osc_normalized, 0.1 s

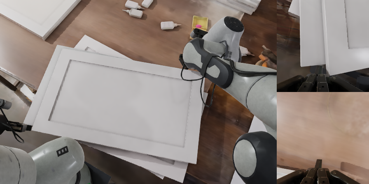R 638 97 38, -4 23 -97, 27 -93 -23, 0. L 79 544 57, 31 -33 -89, 19 -90 40, 1. Camera 106 56 955, 33 18 -93, 47 -88 0

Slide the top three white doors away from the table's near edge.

[-0.004, -0.001, 0.002, 0.000, 0.000, 0.000, 1.00, 0.009, 0.000, 0.001, 0.000, -0.005, 0.005, 0.99]
